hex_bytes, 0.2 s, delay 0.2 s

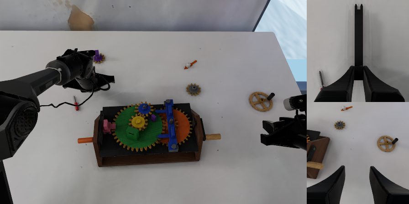R 313 485 240, -15 74 65, 98 1 21, 39. L -201 648 453, -6 95 31, 99 1 16, 14. Camera 683, 2 85 52, 100 -2 0

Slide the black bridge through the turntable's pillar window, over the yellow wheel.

8008008008008008009937FD800805800800800F38
